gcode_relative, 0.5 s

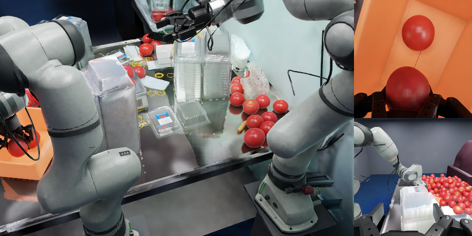R 403 9 494, 0 98 -21, 100 0 -1, 88. L 429 564 99, -1 1 -100, -9 -100 -1, 64. Camera -538 251 1007, 70 -22 -68, -31 -95 0

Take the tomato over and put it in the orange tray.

T1 G91 G1 X0.0 Y0.0 Z0.0 A0.0 B0.0 C0.0 S88.2
T2 G91 G1 X-0.3 Y0.0 Z-33.8 A0.0 B0.0 C0.0 S23.8
